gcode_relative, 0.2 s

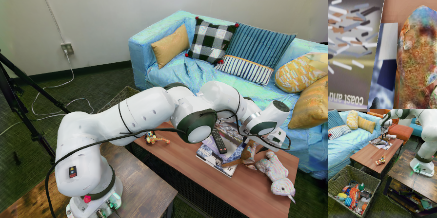R 629 -410 47, -1 4 -100, 2 -100 -4, 76. Camera -45 -342 903, 53 42 -74, 62 -78 0

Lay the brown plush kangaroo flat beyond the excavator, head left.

G91 G1 X0.0 Y0.0 Z-1.4 A-0.3 B0.0 C0.1 S74.9
